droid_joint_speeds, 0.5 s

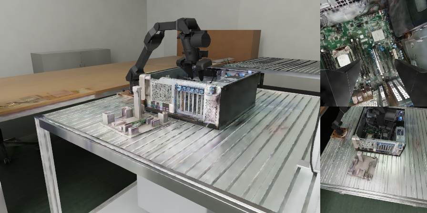R joints 20 132 133 -88 -18 -83, 407 204 163, -5 31 -95, 97 24 3, 62. Camera 1390 -309 373, -90 31 -30, 32 95 0

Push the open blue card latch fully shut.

[-0.28, -0.25, -0.11, 0.28, 0.09, 1.54, 0.29]
